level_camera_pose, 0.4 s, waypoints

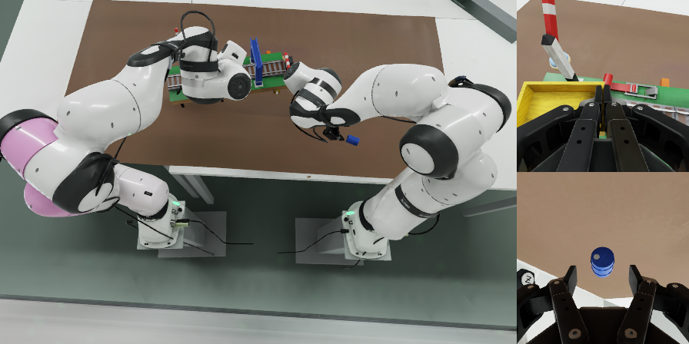R 336 992 472, 65 71 -28, 39 0 92, 61. L -163 845 674, -36 60 71, 92 12 37, 5. Camera 1042, 1 95 30, 100 -1 0
R584748368565571472539500592061 L459711419464560571592512537005

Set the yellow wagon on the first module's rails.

R584748368565571472539500592062 L454715423485557580598500519000
